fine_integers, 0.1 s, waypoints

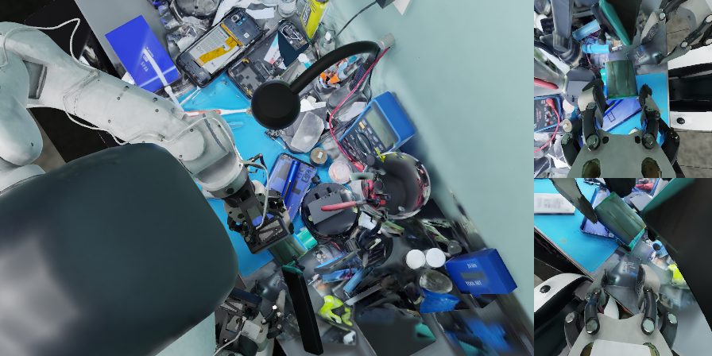R 187 -108 17, 79 43 -44, 55 -81 20, 52. L 250 -28 64, 9 -71 -70, -97 8 -21, 57. Camera 190 -96 1269, 9 13 -99, 82 -58 0
18657,-10791,1705,-23887,-8967,-15704,5175,25005,-2813,6416,16444,-19588,9090,5723

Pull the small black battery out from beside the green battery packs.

17117,-11189,951,-23373,-9915,-15037,5092,25006,-2834,6433,16366,-19501,9044,4430
